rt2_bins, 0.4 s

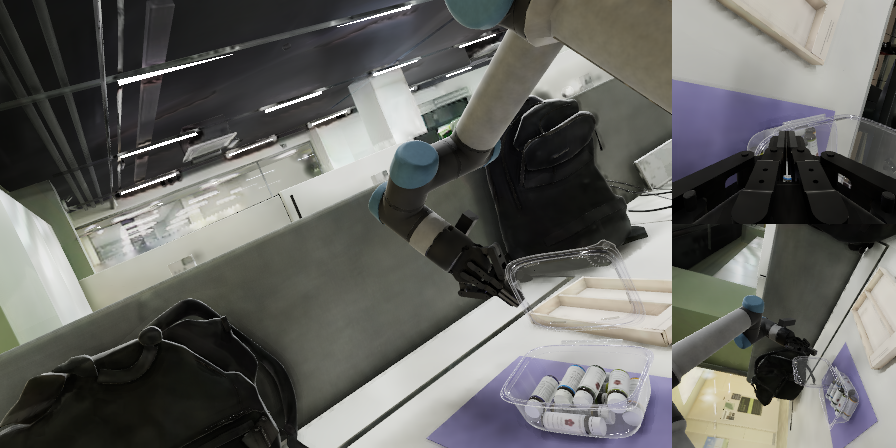R 547 19 147, -58 -18 -79, -76 -24 61, 1. Camera -34 562 435, 89 -45 -7, -44 -81 -40

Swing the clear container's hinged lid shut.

0 116 157 128 134 107 128 131
